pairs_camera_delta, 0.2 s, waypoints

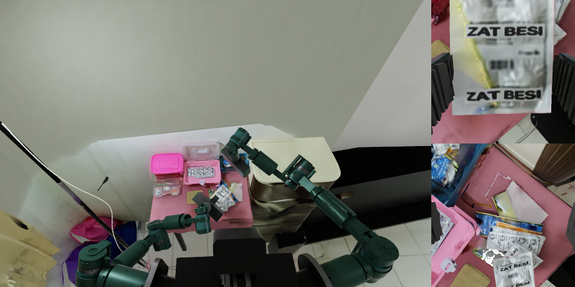R 115 133 1172, 17 39 90, 65 65 -40, 80. L -16 316 1177, 14 19 97, 76 61 -23, 62. Camera 1221, -2 -63 -77

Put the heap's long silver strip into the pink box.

R: position x=+0 y=+0 z=+0 | L: position x=-10 y=-20 z=+19 rotation rx=-0.5 ry=-0.3 rz=+3.5 grip=-3
